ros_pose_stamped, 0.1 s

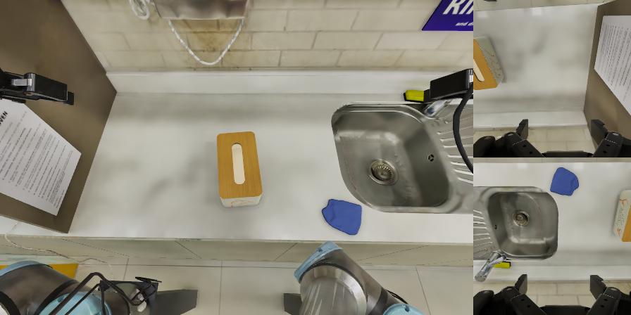R 375 -363 431, 48 0 -87, 0 100 0, 87. L 373 352 420, 47 -3 -88, 4 100 -1, 87. Camera 80 -9 755, 47 3 -88, 3 -100 -2
right_pose: {position: {x: 0.3746, y: -0.3631, z: 0.4306}, orientation: {x: 0.000, y: 0.968, z: 0.002, w: 0.250}}
right_gripper: {position: 0.0873}
left_pose: {position: {x: 0.3732, y: 0.3521, z: 0.4200}, orientation: {x: 0.018, y: 0.969, z: -0.010, w: 0.245}}
left_gripper: {position: 0.0871}

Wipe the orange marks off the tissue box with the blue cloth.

left_pose: {position: {x: 0.3895, y: 0.3286, z: 0.4014}, orientation: {x: 0.015, y: 0.974, z: -0.020, w: 0.227}}
